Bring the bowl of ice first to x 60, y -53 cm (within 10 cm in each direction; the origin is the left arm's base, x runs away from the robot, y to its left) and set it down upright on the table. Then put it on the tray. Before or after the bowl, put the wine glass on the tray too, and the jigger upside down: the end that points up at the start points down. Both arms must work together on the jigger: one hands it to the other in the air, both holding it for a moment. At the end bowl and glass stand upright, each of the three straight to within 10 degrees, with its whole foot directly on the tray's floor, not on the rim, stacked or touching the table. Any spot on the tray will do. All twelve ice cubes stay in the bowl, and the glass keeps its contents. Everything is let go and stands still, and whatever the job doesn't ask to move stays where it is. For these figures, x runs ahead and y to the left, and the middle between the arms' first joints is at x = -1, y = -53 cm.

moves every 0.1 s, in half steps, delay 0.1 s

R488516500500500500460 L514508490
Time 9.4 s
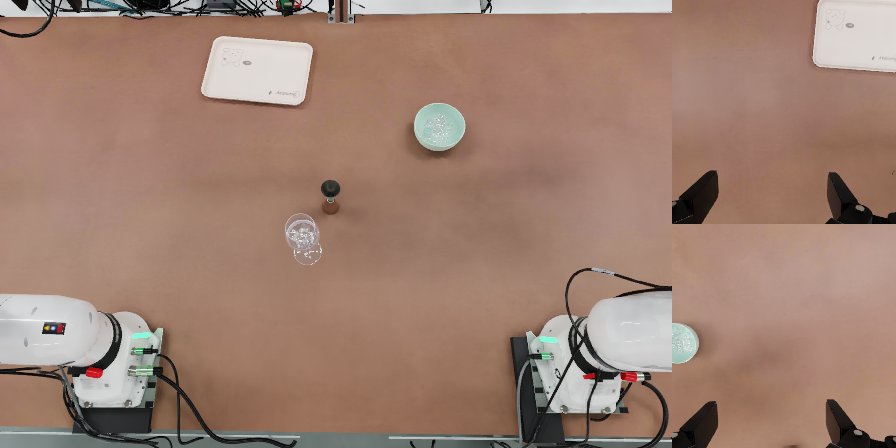C571 R650641400498600494598501479089e632598291 L374644402498600506600502495089e366594280

R478532502500500502460 L526516480502500500500
R454564505502500502460 L555534457504500500500
R434590507504502504460 L579546437508500498500
R410618503506502506476 L605560411512498498500
R394632493508504508481 L619568390514496498500
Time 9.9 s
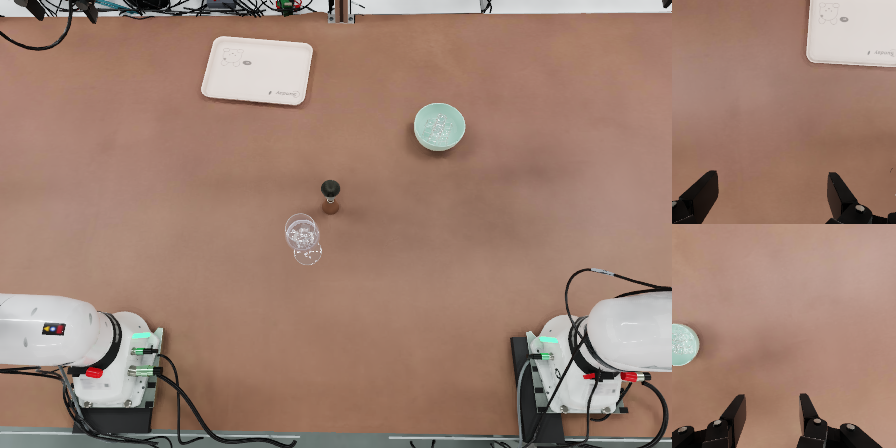C571 R643653403497600493598501481033e631598291 L384650398498600506600503493089e367594275

R386638485508504510500 L622574378516496496500
R386640479508504510500 L622578374516496496500
R388638479508504510500 L618580374516496496500
R390636481508504510500 L616582378516496496500
R392636485508506510500 L617580382516496496500
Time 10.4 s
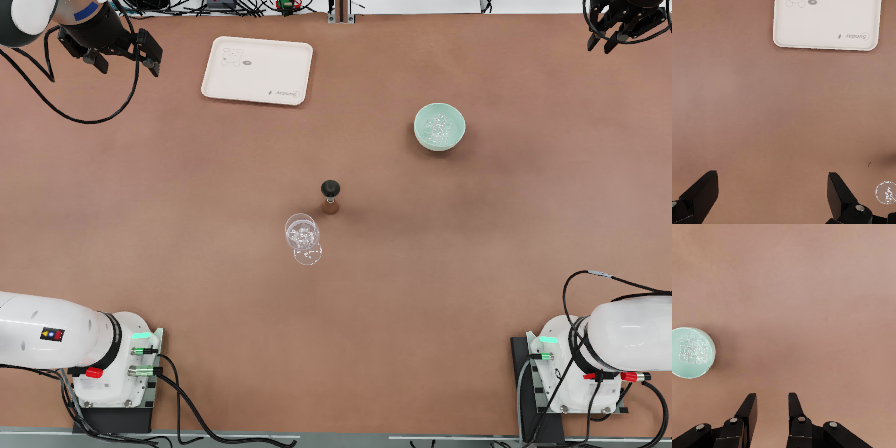C571 R623682405493600495598506482029e628597289 L408664378498599513600503492089e367594258

R392634489508506510500 L617580386516496496500
R394636493508506510500 L615578389516496494500
R392640501508504510500 L615576391516496494500
R392644505506504510500 L613574391516494494500
R392648509506506510500 L613572393516494494500
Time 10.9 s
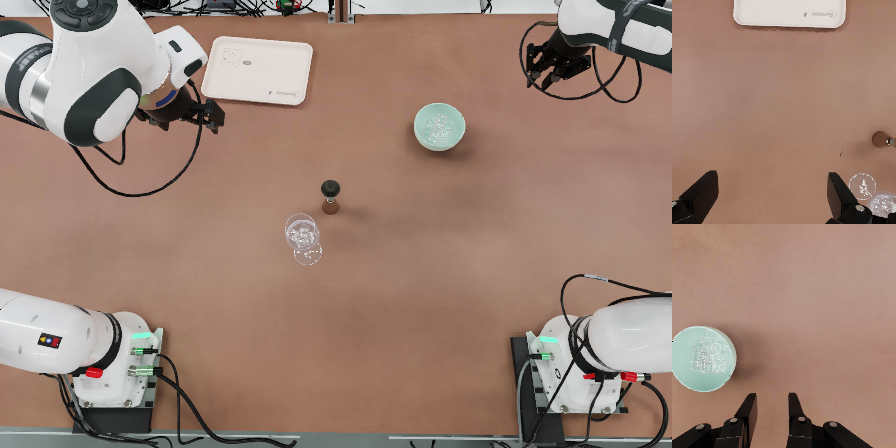C571 R603709403488599500598511482029e625599293 L432680358499598520600503492089e368597246

R394644513504506510500 L613572395516496494500
R396640513504506510500 L615572397516496494500
R414614513504506508500 L615572399514496494500
R430590513504506508500 L617572400514496494500
R452558513504506506500 L617572404512496494500
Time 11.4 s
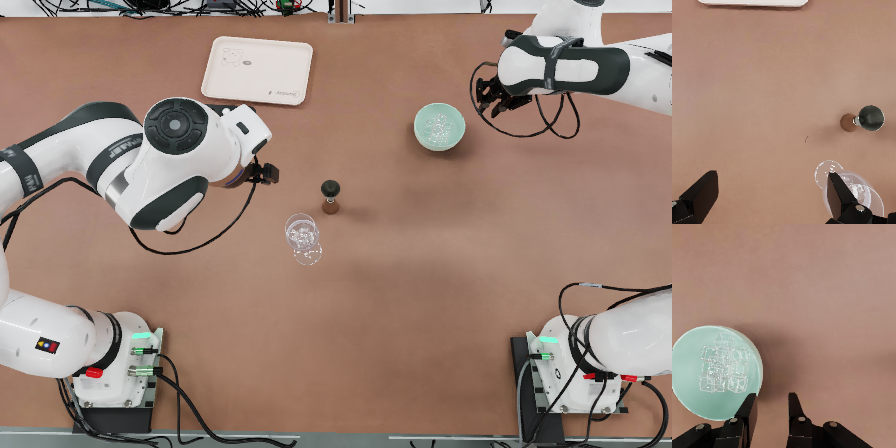C571 R585734404484599501597516482029e621604304 L455694339500596529600502493089e370598242

R466534512504504506500 L617574408510496494500
R480512510504504504500 L597564431506498496500
R486500510502504504500 L579550453506498496500
R488494510502504504500 L560530475
R488494510502504504500 L546516489
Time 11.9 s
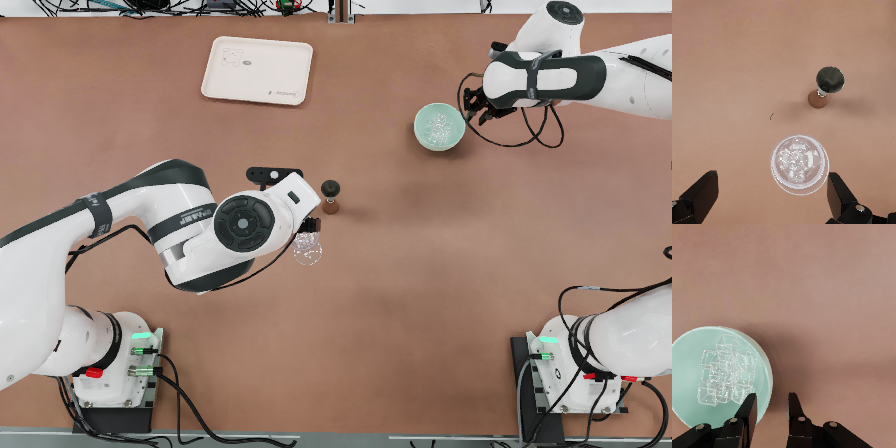C571 R583739404484599502597517482029e620606308 L471706323501594534600501493089e375598243

R488494510 L532506498
R488494510 L522500504
R490494508 L516498506
R492496506 L514496506
R496498504 L512496506
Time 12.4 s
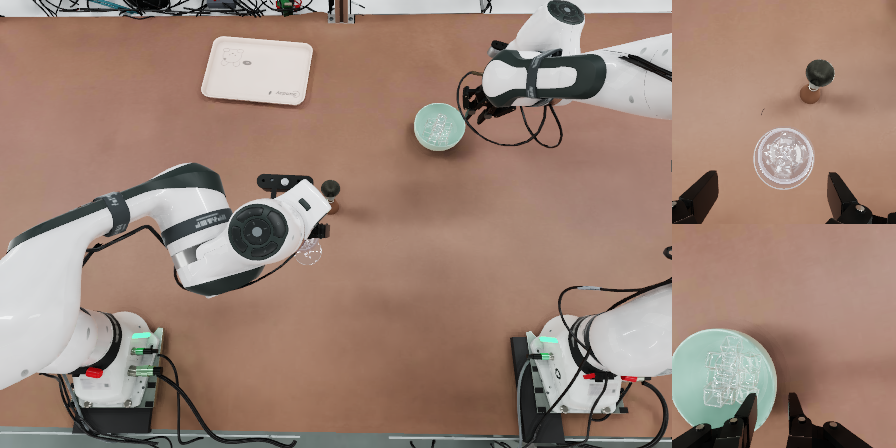C571 R581739405482598503596518480029e620606308 L474707322502594534600501493089e377598246

L510498504
L508498502
L504500502
hold
hold
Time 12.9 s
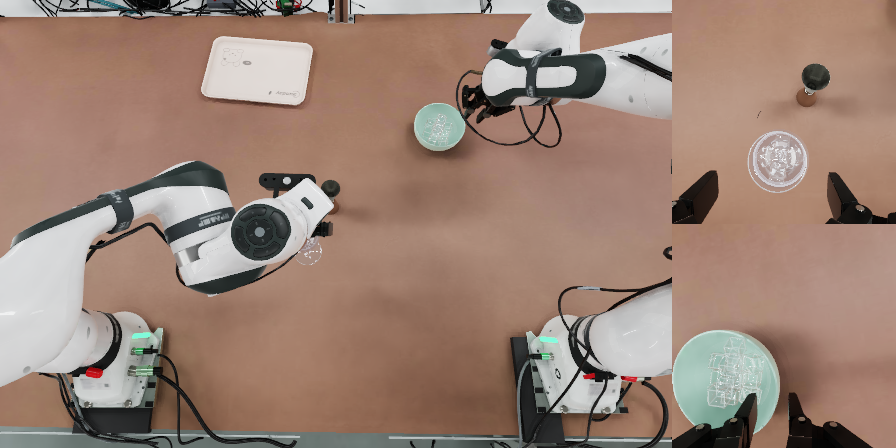C571 R581738405482598503596518480029e619607309 L475706323502594534600500494089e378597247

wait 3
R500510500 L498512500
R498520498 L500524498
R496540498 L500550500
R492556496 L498572502
R490566496 L494588512
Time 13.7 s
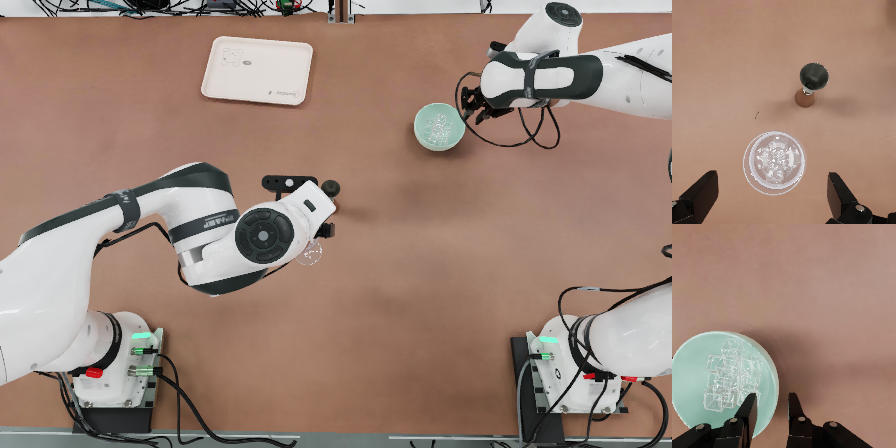C571 R581742405482598503596518480029e619608311 L476710323502593536600500494089e380597250

R488570496 L494596518
R488556496 L494580518
R490542498 L496564512
R492520500 L496538504
R494506502 L496522500
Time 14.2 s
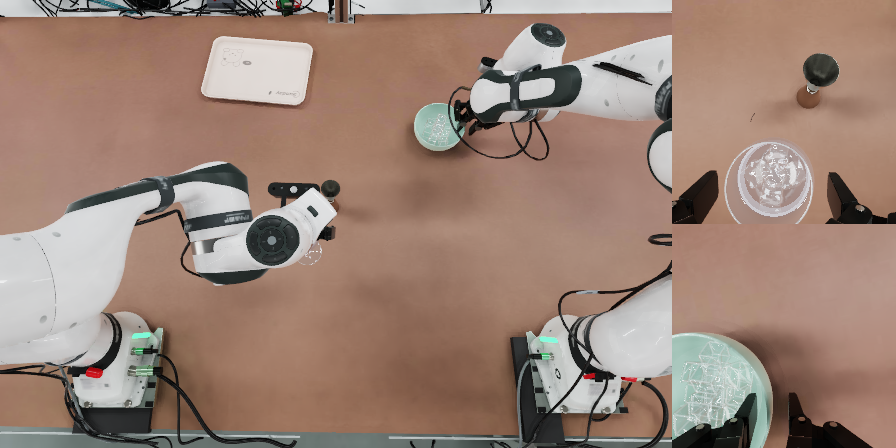C571 R580753405482598503596518479029e618612316 L476723326503594535600499494089e385596260

R496498502 L496510498
R496496502 L494504498
R496496500 L494502500
R496496500 L494502500
R496498498 L494502500
L494502500
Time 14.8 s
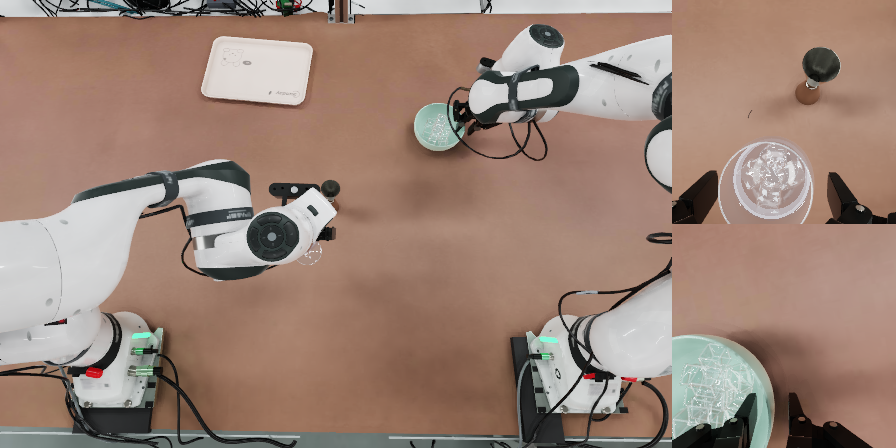C571 R579753405482598503596518480029e617612316 L476724326503594533600499494089e386596263

L492502502
L492502502
L492502502
L494500502
L496500504
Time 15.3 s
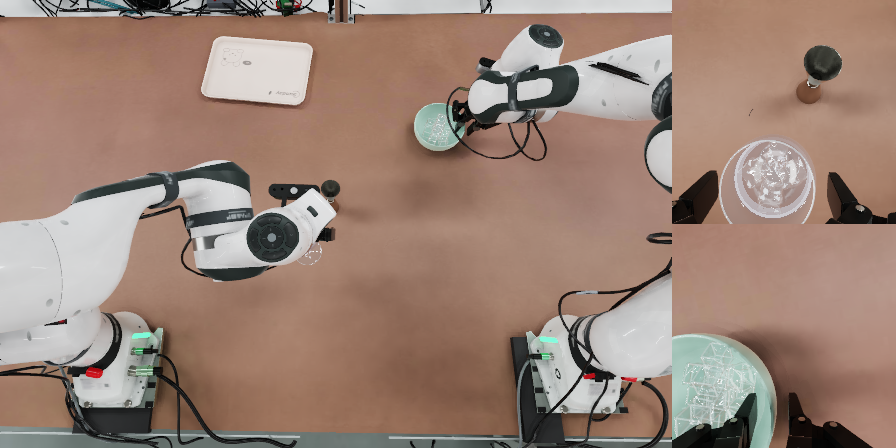C571 R579753405482598503596518480029e617612316 L475725326503594533600499494089e386596263

L498498504
L498498504
L498498504
L498498504
L498498504
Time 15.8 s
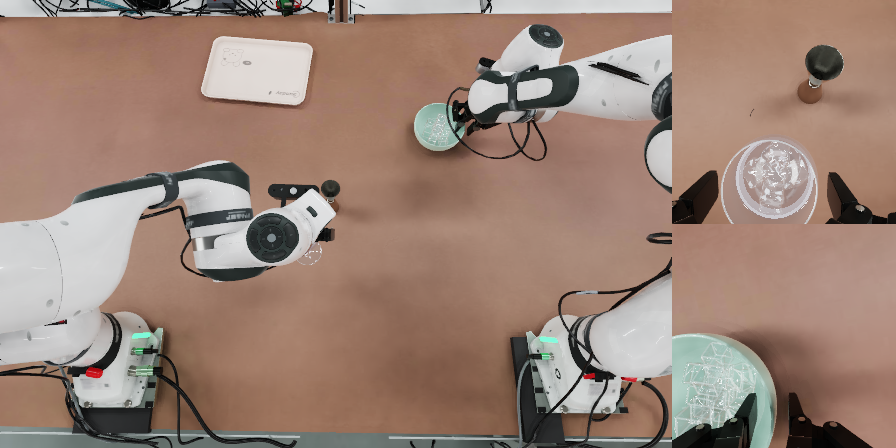C571 R579753405482598503596518480029e617612316 L475725326502594534600500494089e386596263

L500498502
hold
hold
hold
hold
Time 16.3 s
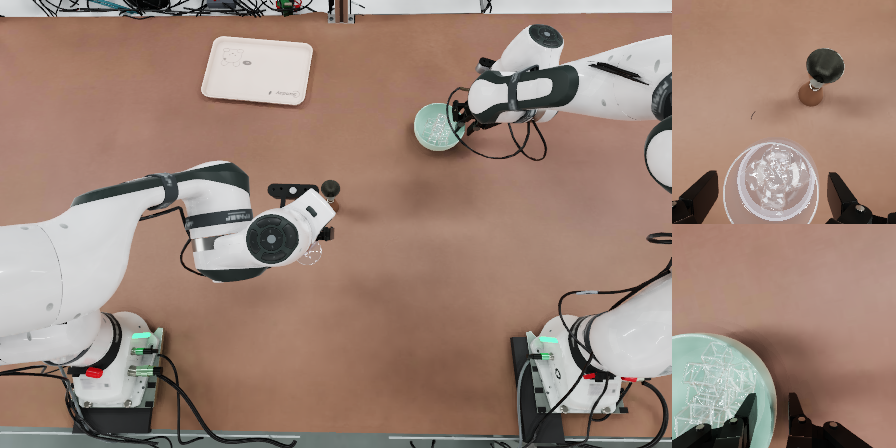C571 R579753405482598503596518480029e617612316 L475724326502594535600500494089e386596262

R502498500500500498471 L502500498500500500460
R502498500500500498471 L502500498500500500460
R502498500500500498472 L502500498500500500460
R502498500500500498489 L500500498500500500460
R502498500500500498494 L500500498500500500460
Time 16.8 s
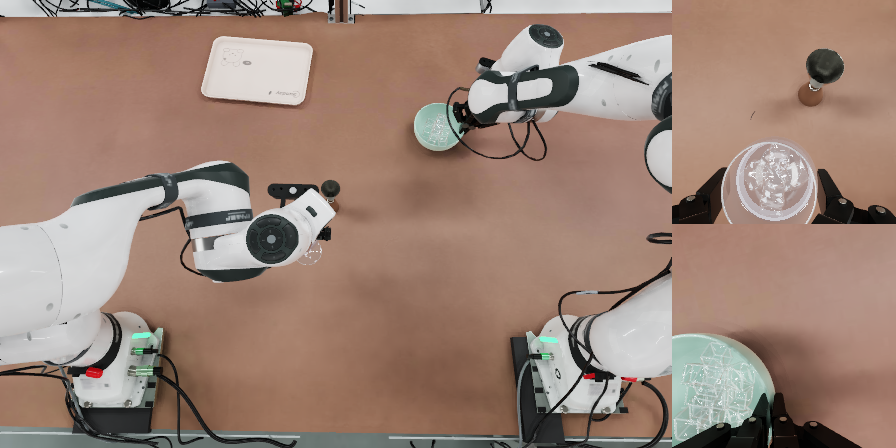C571 R579753405482598503596518480006e617612316 L475724326502594535600500494074e386596262

R502498500500500498494 L500500498500500500460
R502498500500500498494
hold
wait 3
R502488500 L500484500
R502480500 L500468500
